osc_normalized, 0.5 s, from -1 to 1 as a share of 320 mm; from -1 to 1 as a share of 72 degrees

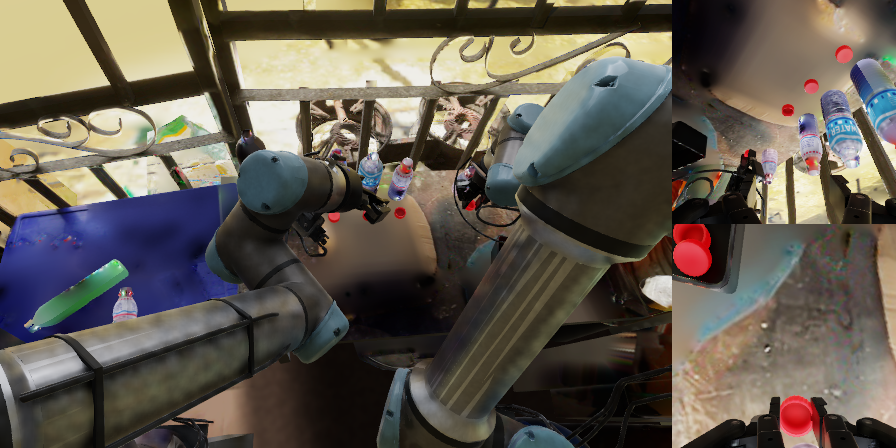R 556 -404 43, 0 0 -100, 11 99 0, 28. L 455 -104 265, 41 -53 -74, 79 61 0, 64. Camera 78 8 867, 46 -6 -89, -4 -100 5

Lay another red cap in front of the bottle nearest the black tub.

[-0.002, 0.000, -0.001, 0.000, 0.000, 0.000, 1.00, -0.143, 0.408, -0.086, 0.045, 0.039, 0.003, -0.44]
